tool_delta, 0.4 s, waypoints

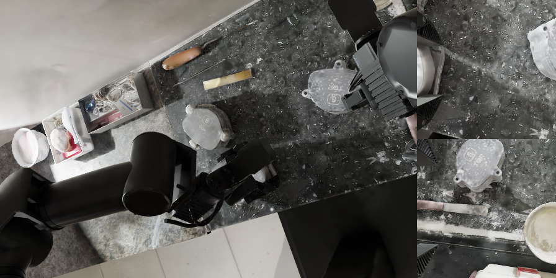R -14 710 41, 0 100 0, 88 0 47, 103. L -269 792 -120, 13 99 11, 62 1 -78, 70. Camera 851, -46 89 -8, 89 46 0

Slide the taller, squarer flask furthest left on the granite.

R500500500500500500500 L472501496498497512499
